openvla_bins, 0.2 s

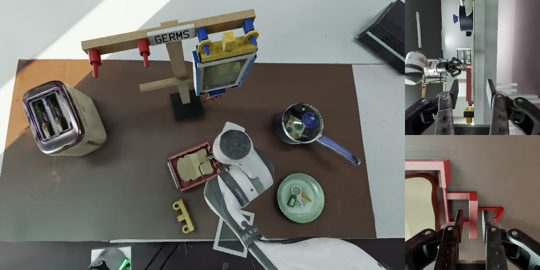R 77 77 713, 0 17 99, 92 -38 6, 27. L 98 541 690, 24 -96 14, -2 14 99, 45. Camera 763, 2 -15 -99

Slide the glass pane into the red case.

127 128 132 128 128 128 78 128 128 128 128 128 128 128
